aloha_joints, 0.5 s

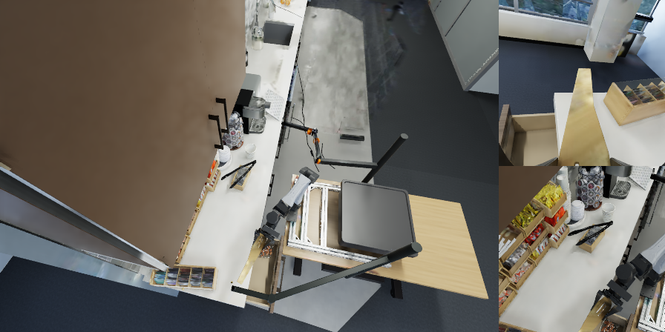R joints 61 71 46 4 -10 -18, 179 352 394, 30 89 -34, 94 -23 23, 54. Camera 156 680 1719, 12 -53 -84, -98 -22 0
[1.063, 1.235, 0.809, 0.072, -0.167, -0.311, 0.72]

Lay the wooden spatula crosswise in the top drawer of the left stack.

[1.134, 1.384, 0.807, 0.093, -0.255, -0.268, 0.18]
